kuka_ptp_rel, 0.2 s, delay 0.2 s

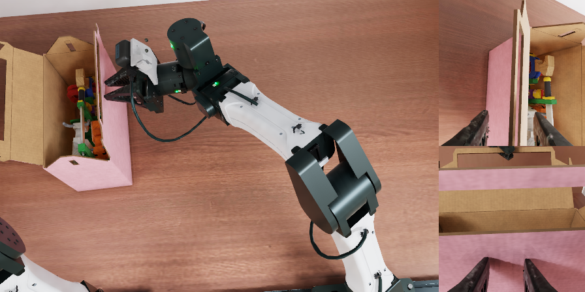R joints 34 128 98 11 -54 -14, 400 204 230, -2 98 -20, 100 1 -4, 25. L joints 38 111 115 -78 39 19, 391 417 271, 54 -37 -76, 8 -88 48, 30. Camera 38 20 909, 33 -1 -94, -7 -100 -1

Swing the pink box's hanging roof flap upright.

R: PTP_REL {A1 -0.15, A2 0.21, A3 0.63, A4 -0.62, A5 -0.87, A6 -0.85}
R: GRIP(23.8)
L: PTP_REL {A1 -0.05, A2 -0.15, A3 -0.24, A4 0.12, A5 -0.01, A6 -0.05}
L: GRIP(30.0)
